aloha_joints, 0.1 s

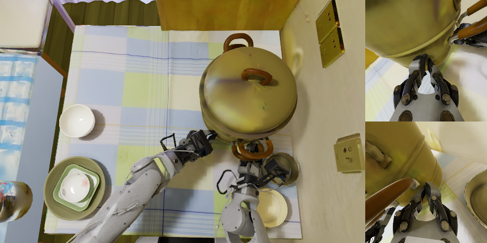R joints -99 -91 79 -90 -49 12 -26, 444 -219 87, 96 -26 -12, -28 -74 -62, 0. L joints 65 -80 -47 -72 93 -16 6, 469 -83 102, 57 -79 -23, -82 -50 -29, 0. Camera 303 -4 853, 27 3 -96, 0 -100 -3
[1.133, -1.398, -0.813, -1.249, 1.631, -0.278, 0.112, 0.00, -1.733, -1.596, 1.371, -1.575, -0.850, 0.210, -0.462, 0.00]

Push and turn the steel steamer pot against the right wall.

[1.100, -1.452, -0.820, -1.189, 1.641, -0.234, 0.098, 0.00, -1.679, -1.608, 1.381, -1.533, -0.846, 0.223, -0.459, 0.00]
